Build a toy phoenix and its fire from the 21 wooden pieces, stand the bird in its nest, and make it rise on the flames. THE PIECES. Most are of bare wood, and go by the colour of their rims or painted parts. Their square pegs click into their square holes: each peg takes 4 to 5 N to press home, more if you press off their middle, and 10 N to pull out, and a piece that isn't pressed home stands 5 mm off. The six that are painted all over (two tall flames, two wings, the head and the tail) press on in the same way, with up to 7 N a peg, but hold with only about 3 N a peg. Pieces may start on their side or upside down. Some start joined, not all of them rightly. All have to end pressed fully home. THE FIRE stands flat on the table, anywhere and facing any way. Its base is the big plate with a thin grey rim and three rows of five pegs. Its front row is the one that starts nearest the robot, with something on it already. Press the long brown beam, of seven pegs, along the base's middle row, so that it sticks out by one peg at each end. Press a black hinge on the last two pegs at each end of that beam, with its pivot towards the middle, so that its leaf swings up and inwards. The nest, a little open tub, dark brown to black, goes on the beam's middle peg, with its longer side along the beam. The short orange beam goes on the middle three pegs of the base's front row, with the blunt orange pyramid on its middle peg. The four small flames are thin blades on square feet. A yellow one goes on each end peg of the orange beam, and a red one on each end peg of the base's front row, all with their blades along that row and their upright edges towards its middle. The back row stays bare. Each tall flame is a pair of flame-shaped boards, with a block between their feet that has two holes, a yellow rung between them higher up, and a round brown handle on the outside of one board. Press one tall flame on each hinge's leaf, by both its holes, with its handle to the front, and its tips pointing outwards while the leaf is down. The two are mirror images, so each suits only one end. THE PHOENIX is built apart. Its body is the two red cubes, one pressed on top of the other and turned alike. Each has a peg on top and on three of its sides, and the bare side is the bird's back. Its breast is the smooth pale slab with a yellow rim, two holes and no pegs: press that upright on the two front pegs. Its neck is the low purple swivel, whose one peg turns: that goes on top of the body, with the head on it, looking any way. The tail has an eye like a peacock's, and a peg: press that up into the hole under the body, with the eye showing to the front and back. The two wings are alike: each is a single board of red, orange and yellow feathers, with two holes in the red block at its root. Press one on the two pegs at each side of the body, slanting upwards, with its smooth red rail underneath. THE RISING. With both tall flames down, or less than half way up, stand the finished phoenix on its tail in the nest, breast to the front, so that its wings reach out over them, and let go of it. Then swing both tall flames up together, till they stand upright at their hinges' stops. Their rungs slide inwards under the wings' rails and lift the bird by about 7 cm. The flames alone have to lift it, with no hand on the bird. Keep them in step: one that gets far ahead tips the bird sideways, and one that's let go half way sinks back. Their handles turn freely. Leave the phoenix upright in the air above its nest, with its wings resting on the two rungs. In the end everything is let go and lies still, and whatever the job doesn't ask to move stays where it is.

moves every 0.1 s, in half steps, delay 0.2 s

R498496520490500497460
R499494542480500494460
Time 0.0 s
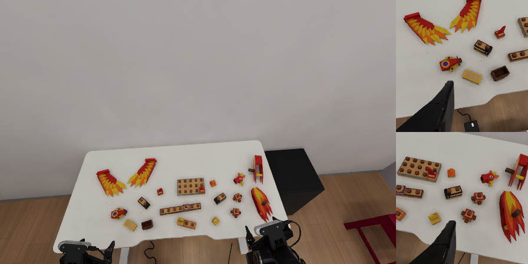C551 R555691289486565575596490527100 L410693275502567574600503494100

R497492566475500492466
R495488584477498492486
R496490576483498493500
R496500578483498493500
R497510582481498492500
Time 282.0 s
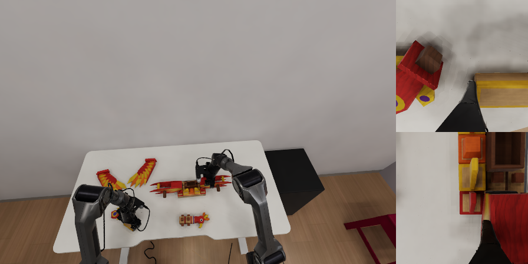C551 R507751357475597497489500599041 L408770305488597478587500452063

R500510500
R502506500
R502506500
R500506500
R500506500
R500506500
R502506500
R502506500
R500504498
R502490498500502500490
R502478498
R502482498
R502484498
R500488500
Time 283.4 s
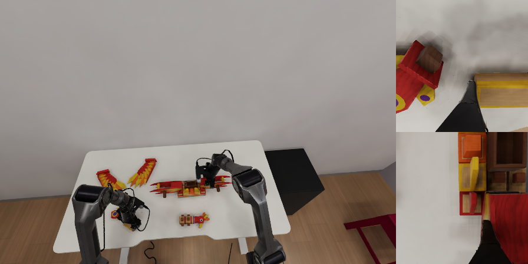C551 R507752357474597497489500599041 L408770305488597478587500452063

R500492502
R500494502
R500496500
R500502500
R500506500
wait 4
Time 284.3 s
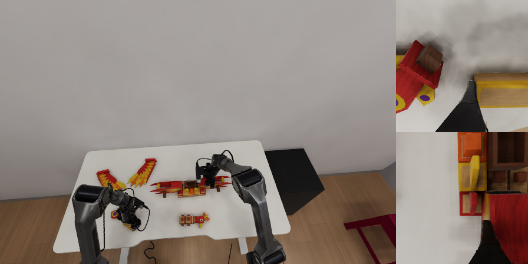C551 R507753357474597497489500599041 L408770305488597478587500452063

R505514492498500498490
R511530487494498496490
R518542477493496493490
R522552470489496491490
R527560462487494489490
R532560456485492487490
R534566451483492487490
R536572449481492484490
R536570449481492484490
R536568451483492485490
R536568451483492485490
R536568451481492486490
R525550466487494489490
R514532479493496493490
R509524487494498496490
R507516493496498498490
R502510494498500500490
R498500500500500500490
hold
R502504498
R502504500
R502504500
R502504498
R502504500
R500504500
R502504498
R500502500498500500517 L502478502
R498500500498500502517 L502456502
R498500500498498502515 L517440511506494500490
R498494504 L532436521512488499490
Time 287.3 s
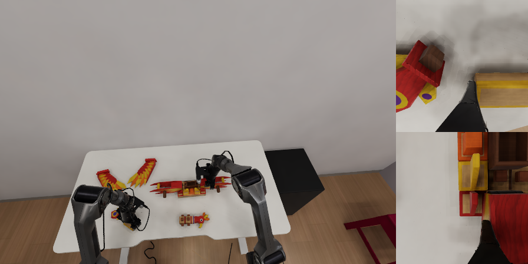C551 R508754357475597497490501599056 L408767307487597480587501451063

R498490506 L533452517510490499490
R501478508 L546466522508484499490
R505464508 L562474529506478498490
R509452507 L575474540508474499490
R517436507504502502500 L583476543508474497490
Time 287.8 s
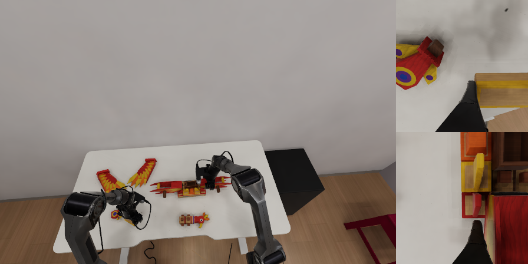C551 R507754356474596496489501599057 L415758310489598484591504458063

R523424508506506502500 L585478537506474496490
R528422504506508502500 L588480531504474496490
R539426495504514502500 L590484523502474496490
R547428490502522502500 L593488515498474496490
R551430486502526502500 L591490511498476496490
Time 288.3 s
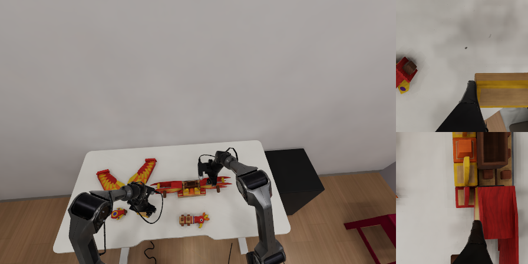C551 R511742358471596501493497600057 L431753317493599489596504473063

R551434484502528502500 L592490507496476496490
R550438482502530502500 L594490502494478494490
R550442482502530502500 L594490500494478494490
R548446482502530502500 L595492494494478496490
R548450480502530502500 L595492488492480495490
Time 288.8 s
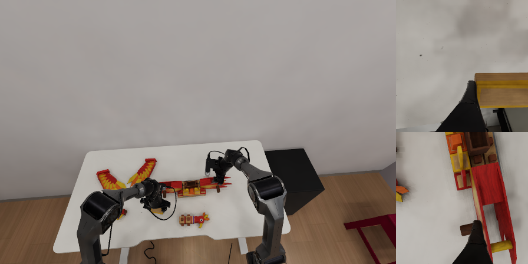C551 R520730355470595508513495599057 L449751319498599487599500487063

R546454478502530504500 L594494483492480495490
R546456476504530504500 L594496479490482497490
R546458476504532504500 L594498475488482497490
R544460477504532504500 L591498471488482497490
R546458472504536506500 L585514469486484501490
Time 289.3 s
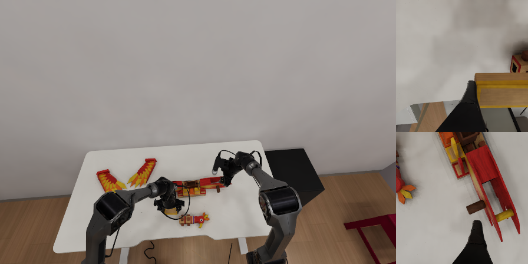C551 R529722350471594515532495595057 L467750316502598482600498499063

R547460468504538506500 L577526468486484503490
R536466473504530504500 L556526474488488503490
R532472474504528504500 L533528483492492501490
R530476476504526504500 L519528491
R530478476504526504500 L512528497
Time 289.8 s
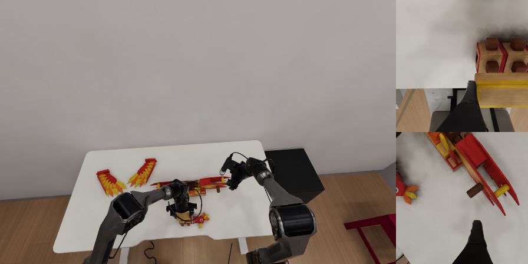C551 R537716344472593523552495585057 L479754311502597475600500508063

R526480480504522504500 L514524501
R521482484504520504500 L516516503
R517484487504516502500 L516508503
R515486487504516502500 L514504503
R515486489502514502500 L514502503
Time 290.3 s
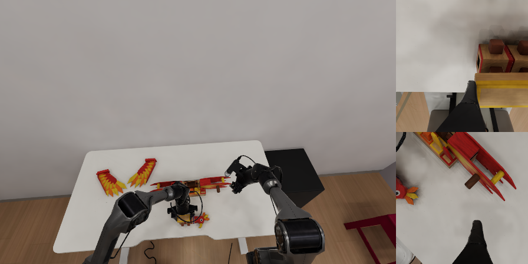C551 R541714340473592528563495577057 L479758311501596474600501509063

R515486489502514502500 L514500503
R515486489502512502500 L512500501
R511490491502508502500 L508500501
R506492494 L504502498
R504492498
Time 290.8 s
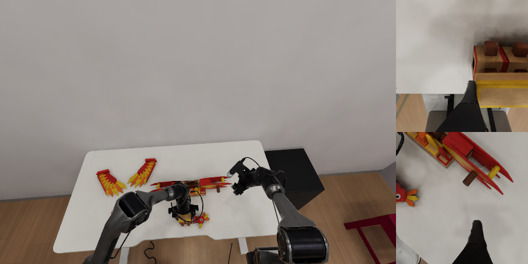C551 R544713338474592530569495572057 L480758311503597474600500509063

R502492500
R502492500
R502492500
R502494500
R502496498
hold
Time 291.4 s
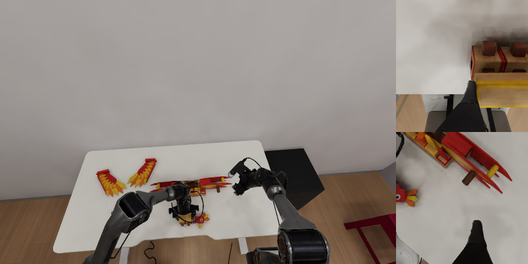C551 R544712337474592531569495572057 L480758311503597474600500509063

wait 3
L500500500500504500490
L500502500500508500490
L500502500500508500490
hold
hold
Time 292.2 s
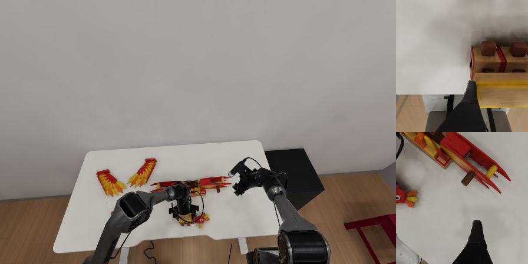C551 R544712337474591531570495571057 L481759311503597474600499508063

hold
L496502502
L496504500
L496510500
L496512500
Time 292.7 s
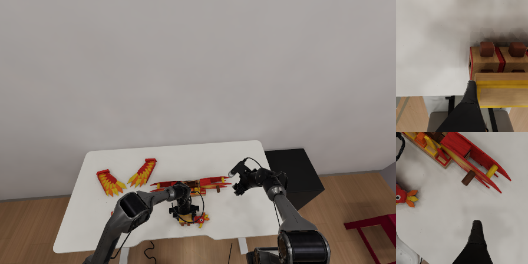C551 R544712337474591531570495571057 L481759311503597474600499507063

L496510502
L496510502
L496510500
L496510500
L496510500
L496510500
L496508498
L494508498
L494496502
L494482504500504502490
L494484502
L496488504
L498492504
L500496502
L498498502
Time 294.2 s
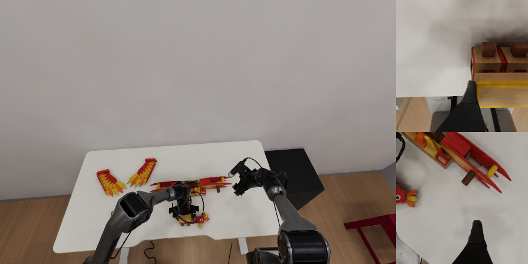C551 R544712337474591531570495571057 L480759311502597474600500505063

L498502500
L498506502
L498510502
L498510502
L496508500
L496508500
L496508500
L496508500
L496508500
L496508500
L496508500
L496494502
L494480502500502502490
L496484502
L498488504
L500490504
L500494502
L500498500
L498500500
L498504500
L498510500
L498508500
L496508500
L494504498
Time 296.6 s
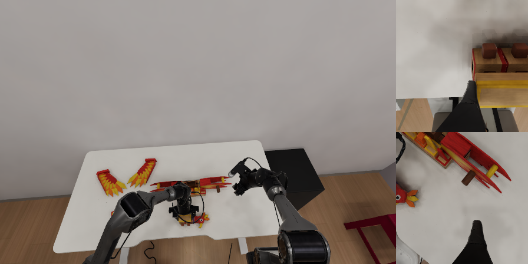C551 R544712337474591531570495571057 L480760311501597475600499504063

L496498500
L496498500
L496498500
L496498500
L496498498
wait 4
L494514498
L490528497500502504490
L484538497
L480546494500502506490
L475552490499504510490
L471556488499504510490
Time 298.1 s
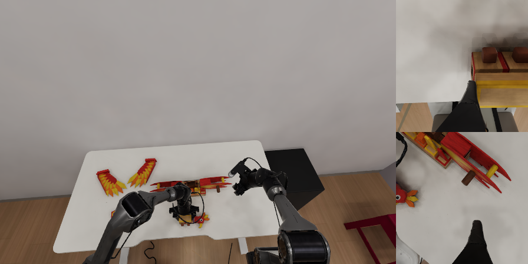C551 R544712337474591531570495571057 L480762311501597475600499504063

L500500500500500500490
L500500500
L494506498
L496506500
R509518509503500490494 L496506500500500502518
R517534517505500482494 L496506500500500502518
R525554534510500471500 L496506500500500502515
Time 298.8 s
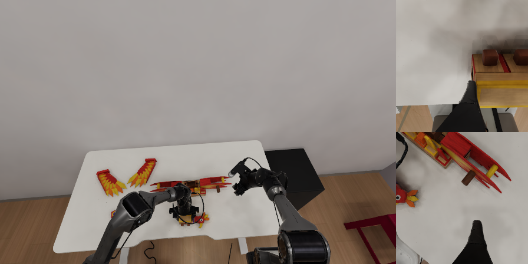C551 R544712337475592531570495571055 L480762311501597475600500504064

R528568546517498465500
R521550540514498473500
R500548544520490478500 L500480506
R482550551526482478500 L497458512
R458552549527474486500 L492432523504496498500
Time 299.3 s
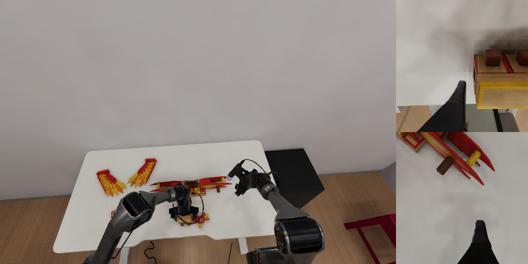C551 R549722343492592538567476571052 L480762311501597475600500504079

R441546541527468494500 L491414537509490493500
R441534531522472500500 L495418540509488491500
R434530517518472503500 L479430542509480491500
R425530508513472509500 L462440545507474491500
R424528502511470511500 L454446545507472491500
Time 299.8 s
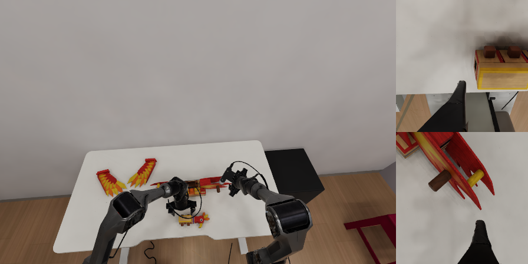C551 R541732350490586550552461576052 L477751317504597478600498508079

R416528491507468515500 L448452546507468489500
R411528481505466518500 L444458544507464489500
R414528475503470518500 L451464540505466488500
R416526467498470520500 L449468538505466488500
R415526461496470522500 L447470538507464491500
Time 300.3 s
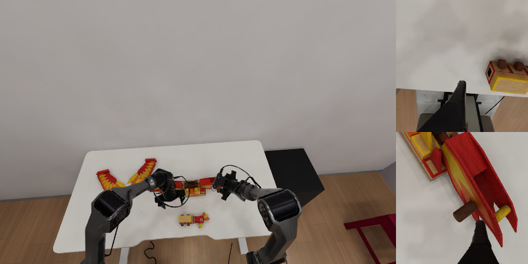C551 R526738348473582551538461584052 L464743325512598482596494528079

R419524457494472520500 L447472534507466491500
R422522450490472519500 L445476532507466491500
R422522444488472521500 L441478529505464490500
R428520442488472521500 L446480528505466492500
R429520434486472521500 L444480526505466492500
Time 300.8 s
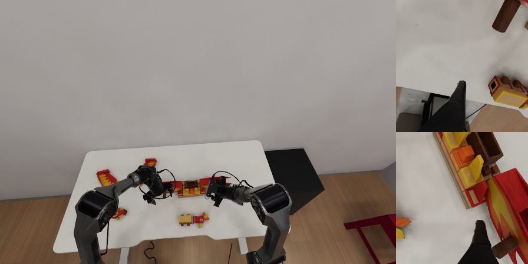C551 R512742340455580541528469591052 L451740330519597487587489549079

R431520430484472521500 L438482525507464493500
R437518433482474519500 L444482522507466493500
R440516427480474519500 L440486519505466492500
R442516421478474518500 L438486517504464494500
R448514426481476517500 L445488516504466494500
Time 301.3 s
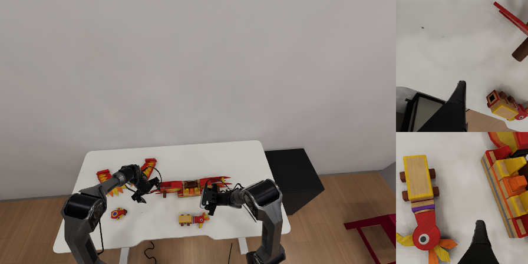C551 R501746329441577524515481597052 L437739333524597493573487567079

R448518422479474516500 L439490513506464494500
R446520419477474516500 L433492511504460494500
R453516430479478512500 L443490509504466494500
R454520454487484509500 L439492507504464496500
R454524478493490507500 L431494505504460496500
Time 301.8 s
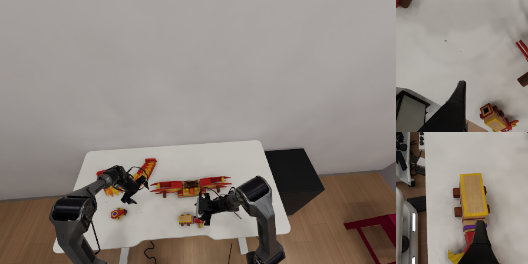C551 R492750314432573503500496600052 L423739333527596499555486582079

R461520491497494508500 L448494504504468496500
R472508498500496506500 L442498499504464496500
R480500500500498506500 L436500497504462496500
R484496501 L450498500504468496500
R486498499 L444500496502466496500
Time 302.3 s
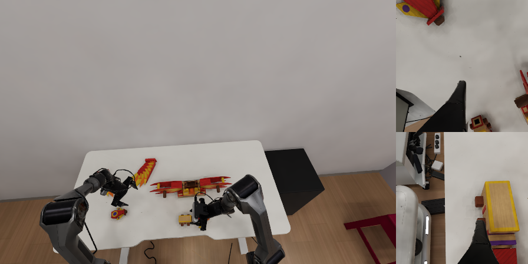C551 R488754311431572498497499600052 L410741331528596504534486593079

R488498499 L439504491502462496500
R488496499 L450502494502468496500
R490496499 L447508490502466498500
R492498497 L441512483500462496500
R496500498 L455510486500470496500
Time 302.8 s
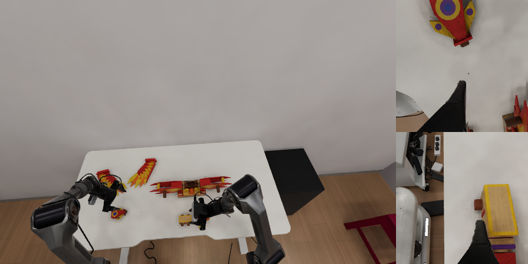C551 R487754311430571498496499600052 L399743328528596509513487598079

L453518482496468496500
L454528478494464496500
L461524481494470496500
L471532484493474493500
L481536488493480493500
